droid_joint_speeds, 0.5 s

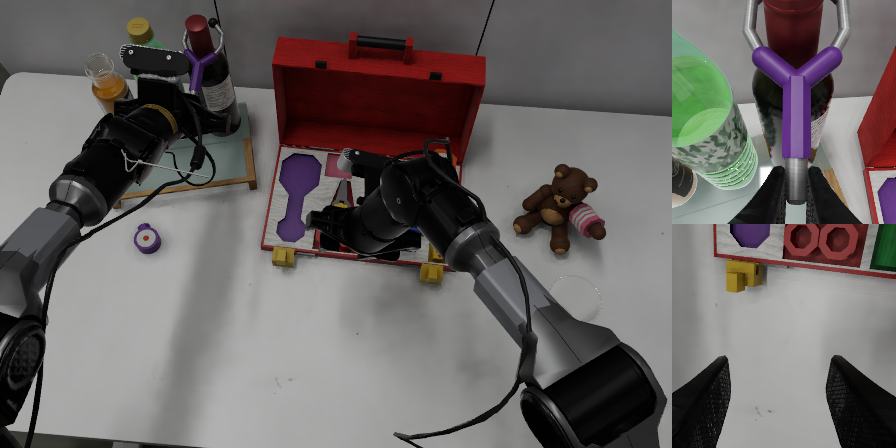R joints 34 116 -97 15 63 26, 348 3 151, 8 37 -93, 6 -93 -36, 49. L joints -13 104 -78 19 19 -22, 513 227 206, 75 -6 -66, -7 -100 0, 10. Camera 4 -22 954, 42 4 -91, 10 -99 0

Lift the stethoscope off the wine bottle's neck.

[-0.33, -0.70, 0.81, 1.20, -0.11, -0.93, 0.70, -0.02, -0.20, -0.08, -0.12, 0.27, 0.13, 1.00]
